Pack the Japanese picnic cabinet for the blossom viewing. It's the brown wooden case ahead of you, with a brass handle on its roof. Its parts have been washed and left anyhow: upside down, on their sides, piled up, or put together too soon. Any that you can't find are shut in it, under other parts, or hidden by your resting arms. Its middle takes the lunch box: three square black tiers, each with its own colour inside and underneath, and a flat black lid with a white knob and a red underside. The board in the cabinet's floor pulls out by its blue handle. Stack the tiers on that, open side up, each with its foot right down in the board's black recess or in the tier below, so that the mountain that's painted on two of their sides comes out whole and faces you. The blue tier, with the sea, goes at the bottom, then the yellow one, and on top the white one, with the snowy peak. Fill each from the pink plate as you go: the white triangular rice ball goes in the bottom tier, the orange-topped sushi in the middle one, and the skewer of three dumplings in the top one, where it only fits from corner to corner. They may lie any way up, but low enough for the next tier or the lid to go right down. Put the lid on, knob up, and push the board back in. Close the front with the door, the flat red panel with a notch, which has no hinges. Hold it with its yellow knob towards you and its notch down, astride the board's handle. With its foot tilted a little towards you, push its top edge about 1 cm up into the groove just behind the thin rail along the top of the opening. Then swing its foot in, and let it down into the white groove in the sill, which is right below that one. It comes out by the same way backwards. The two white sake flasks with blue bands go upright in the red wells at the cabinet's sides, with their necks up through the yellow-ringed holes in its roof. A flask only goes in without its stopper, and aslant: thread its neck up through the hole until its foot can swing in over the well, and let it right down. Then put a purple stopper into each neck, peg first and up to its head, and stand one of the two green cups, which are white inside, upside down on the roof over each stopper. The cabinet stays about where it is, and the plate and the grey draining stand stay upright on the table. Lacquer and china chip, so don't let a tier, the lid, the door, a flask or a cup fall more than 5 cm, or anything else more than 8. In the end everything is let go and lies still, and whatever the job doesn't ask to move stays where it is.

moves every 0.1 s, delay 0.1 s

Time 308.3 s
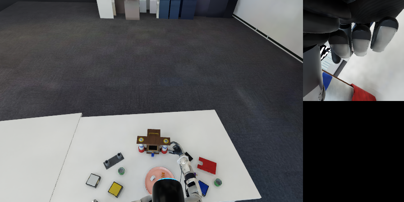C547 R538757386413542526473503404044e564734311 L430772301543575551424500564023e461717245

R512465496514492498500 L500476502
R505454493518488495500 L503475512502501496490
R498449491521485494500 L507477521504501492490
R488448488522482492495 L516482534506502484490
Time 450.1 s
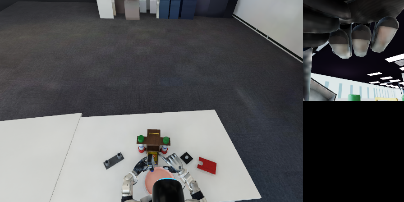C547 R521727350428552547534584459073e573737287 L506737351583447516510543590065e475746283

L519486497502504493490
L513490497502503496490
L508492497502503497490
L507493498502503497490
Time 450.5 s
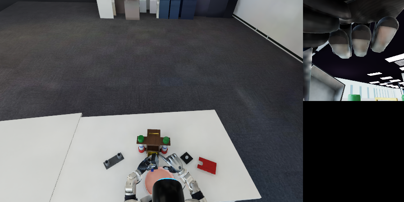C547 R521727350428552547534584459073e573737287 L510734351580442514514542590065e478746285

L507493497502503497490
L507493497502502497490
L505494498
L503496499
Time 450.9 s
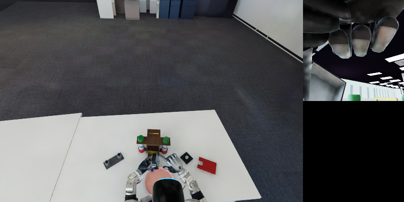C547 R521727350428552547534584459073e573737287 L512733351580441513516541590065e478746285

L502498499
hold
hold
hold
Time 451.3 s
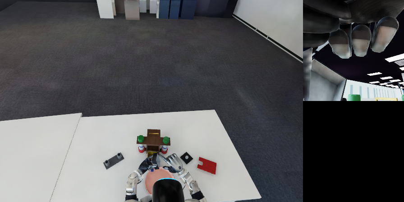C547 R521727350428552547534584458073e573738287 L512732350579440512517540590065e479746285

hold
R492504503
R484509505
R482511507
R484511506
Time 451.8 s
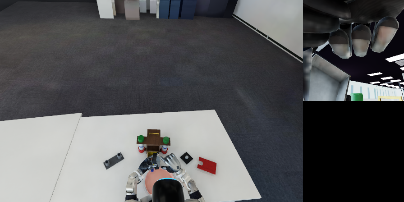C547 R517728351428551546534585459073e571739288 L512732350579440512517540590065e479746285

R488509505
R490507503
R494504502
R496502502
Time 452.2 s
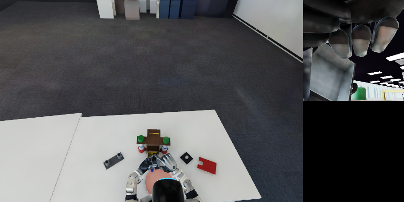C547 R513731352428552546534584458073e568740290 L512732350579440512517540590065e479746285

R498500501501500501460
R498500501501500501460
R499499500500500500460
R499499500500500500460
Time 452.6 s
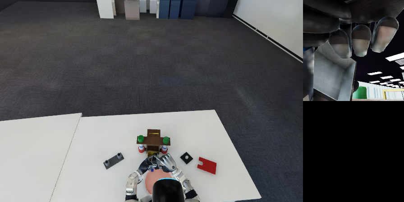C547 R513732353428552546534584458067e567741290 L512732350579440512517540590065e479746285

R499499500500500500460
hold
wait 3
L500500500500500500514
L500500500500500500514
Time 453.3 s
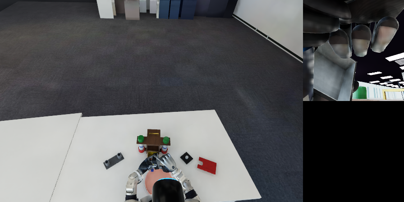C547 R513732353428552547534584458067e567741290 L512732350579440512517540590065e479746285

L494503502500500500512
L488506504
L480510507
L474512510
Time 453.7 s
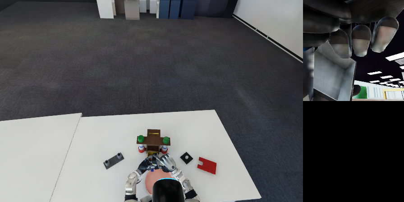C547 R512732353428552546534584458067e567741291 L510734351579440511518540590074e477746285

R497502506503496492490 L471511512500498501500
R493504511504492483490 L470509514501498502500
R492511516504489473490 L467500522504495506500
R494516518504489469490 L465492529507492509500
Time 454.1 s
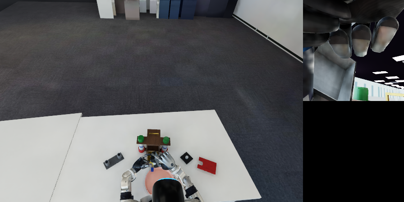C547 R511731355432558545546581465067e568738297 L501737354580442511516540590074e472745288

R497520519503491467490 L460484533510488511500
R500522519503492466490 L456482534512486512500
R502521519503493465490 L457482529512486510500
R503520519503493465490 L460483524511487509500
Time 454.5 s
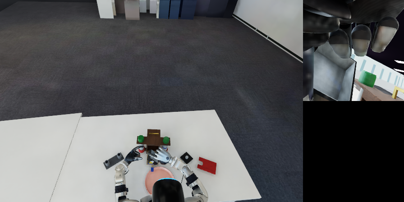C547 R508736362454578542579558479067e570731310 L489731365586451514501529596074e467742296

R502517518503493466490 L468486517508490507500
R502514517504493466490 L474488513506492506500
R503514516505494468490 L484492507504494503500
R503515516505495471490 L490495504502496502500
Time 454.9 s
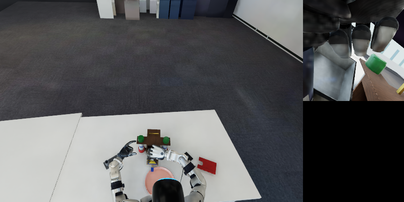C547 R507740367483588545597522492067e567722321 L479727370588456518490521597074e463739300

R504517512504498480490 L493496503502497501500
R505517509503500488490 L494497502
R505512506502501495490 L494497502
R503507506 L494498502
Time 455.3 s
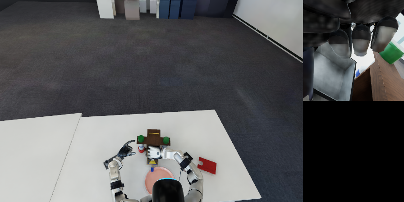C547 R508747370501587549600499498067e563718326 L478727370588457519489519597074e463739300

R503502505 L496498502
R502498505 L498498502
R502496505 L499499501
R502496505
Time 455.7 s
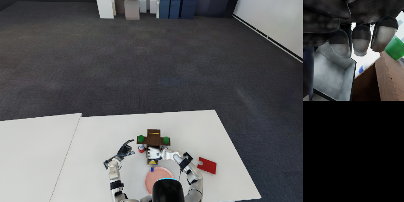C547 R508749370502587549600498499067e563719325 L477727371588457520487519597074e463739300

R502496505
R502496505
R502496504
R501496504
R501497503
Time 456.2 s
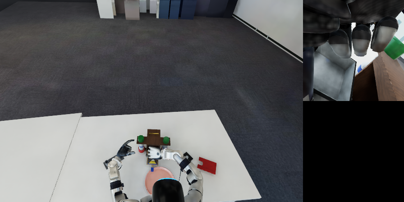C547 R508748370502587549600499498067e563719326 L477726371588457520487519597074e463739300

R501498502
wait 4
R500503500
R499506500500501499490
R498508500
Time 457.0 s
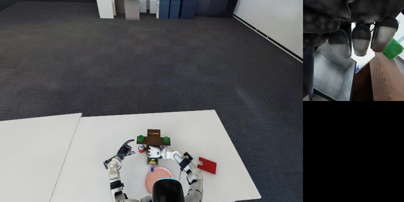C547 R508748371502586550600499497067e563718326 L477726371588457520487519597074e463739300

R498509498
R499508498
R499507498
R499506498
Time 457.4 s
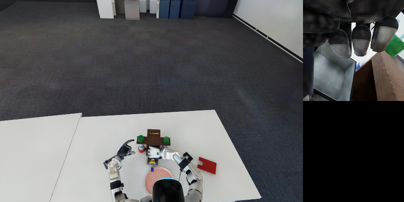C547 R508749372504586551600498496067e562719325 L477726371588457520487519597074e463739300

R499506498
R499506498
R499506498
R499507497
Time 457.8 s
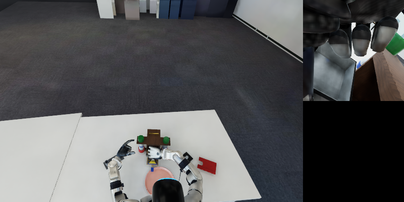C547 R508750372504586551600498496067e562719325 L477726371588457520487519597074e463739300

R499506497
R499505497
R499505497
R499505497
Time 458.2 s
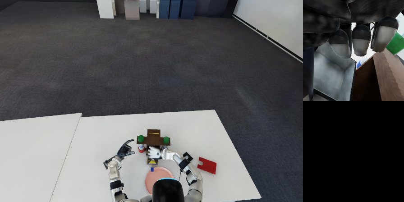C547 R508751372503586551600499495067e562720325 L477726371588457520487519597074e463739300

R500500500500500500490
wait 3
R500499500
R500497500
R500498499
R499498498498499500490
R499498498497499500490
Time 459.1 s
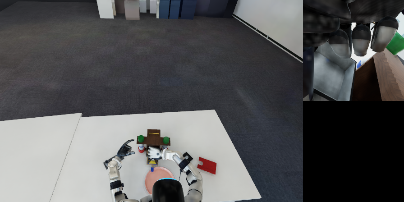C547 R508751372503586551600498496067e562720325 L477726371588457520487519597074e463739300

R499498498497499500490
R498498499
R498499500
R498499501
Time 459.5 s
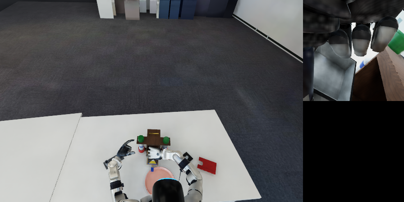C547 R508751371504587549600497497067e562719325 L477726371588457520487519597074e463739300

R498500501
R498501501
R499501501
R499502500
R500503499
